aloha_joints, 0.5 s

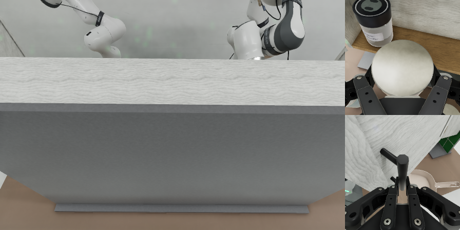R joints 49 -54 -75 -98 -3 82 -88, 374 -696 356, 26 71 -65, 94 -34 0, 16. L joints -17 -11 0 -128 62 155 -79, 638 288 295, 78 20 -60, 26 -96 2, 76. Camera 1055 -30 879, -60 0 -80, -1 100 1
[-0.301, -0.185, -0.001, -2.226, 1.086, 2.710, -1.384, 0.87, 0.853, -0.945, -1.307, -1.706, -0.046, 1.430, -1.529, 0.18]

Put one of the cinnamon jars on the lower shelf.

[-0.302, -0.131, -0.005, -2.183, 1.094, 2.693, -1.374, 0.40, 0.866, -0.946, -1.312, -1.700, -0.036, 1.431, -1.523, 0.01]
